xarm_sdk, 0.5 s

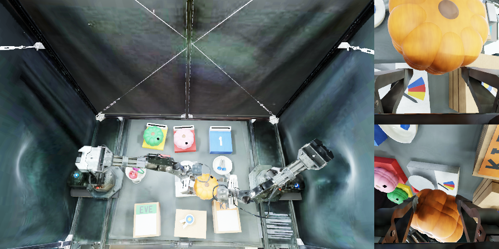R -54 -162 177, 29 60 -75, -94 5 -33, 62. L -50 -41 175, -28 -59 -76, -94 1 34, 65. Camera -227 4 1244, 44 0 -90, 1 -100 1
right.set_servo_cartesian([-53.9, -162.2, 176.9, -156.3, 35.2, -78.8])
right.set_gripper_position(817)
left.set_servo_cartesian([-49.9, -40.9, 174.5, 155.8, -33.6, -76.7])
left.set_gripper_position(850)

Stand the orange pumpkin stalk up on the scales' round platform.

right.set_servo_cartesian([-1.7, -107.9, 177.7, -155.8, 37.8, -77.4])
right.set_gripper_position(812)
left.set_servo_cartesian([20.2, -3.1, 177.1, 154.3, -36.2, -72.4])
